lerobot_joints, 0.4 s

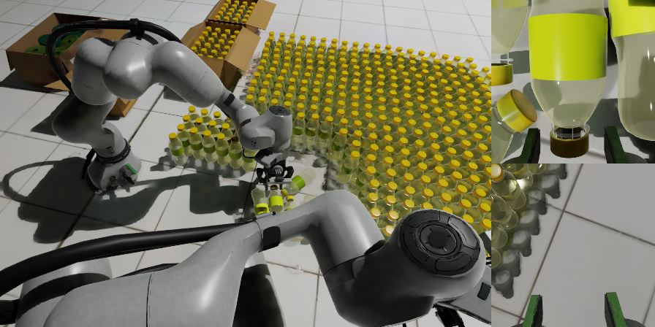R joints -27 -66 -15 -161 -17 124 5, 250 -628 384, 38 -28 -88, -56 -83 2, 52. L joints -58 35 7 -106 -27 141 100, 378 -141 38, -14 -17 -98, -77 64 0, 53. Camera -87 -467 953, 41 43 -81, 72 -69 0
{"right_j1.pos": -27.0, "right_j2.pos": -65.6, "right_j3.pos": -15.4, "right_j4.pos": -161.0, "right_j5.pos": -16.7, "right_j6.pos": 124.0, "right_j7.pos": 4.7, "right_grip.pos": 57, "left_j1.pos": -57.5, "left_j2.pos": 34.9, "left_j3.pos": 6.6, "left_j4.pos": -106.5, "left_j5.pos": -26.6, "left_j6.pos": 140.9, "left_j7.pos": 100.3, "left_grip.pos": 58}

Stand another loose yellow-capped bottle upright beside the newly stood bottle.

{"right_j1.pos": -27.0, "right_j2.pos": -65.6, "right_j3.pos": -15.4, "right_j4.pos": -161.0, "right_j5.pos": -16.7, "right_j6.pos": 124.0, "right_j7.pos": 4.7, "right_grip.pos": 57, "left_j1.pos": -57.1, "left_j2.pos": 37.3, "left_j3.pos": 5.6, "left_j4.pos": -105.8, "left_j5.pos": -27.2, "left_j6.pos": 143.1, "left_j7.pos": 100.8, "left_grip.pos": 14}
